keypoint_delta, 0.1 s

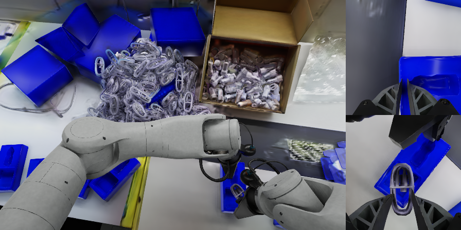R 209 726 89, -9 99 14, 84 0 55, 29. L 210 797 211, 34 94 -3, -7 -1 -100, 9. Camera 838, 0 90 45, 100 0 0

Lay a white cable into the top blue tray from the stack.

R499514499510500507490500494 L500502501501501508499501491
